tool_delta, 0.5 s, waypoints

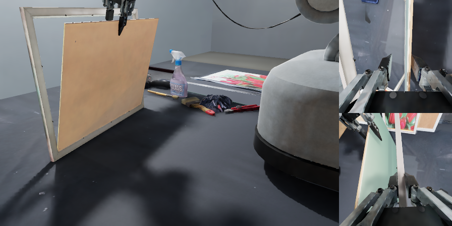R -165 1 992, -26 74 -62, -90 4 42, 14. L -157 54 815, -25 92 31, 84 36 -40, 35. Camera 383, 0 36 93, 100 0 0

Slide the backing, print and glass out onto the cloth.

R500501500500500500486 L499506500485500497465
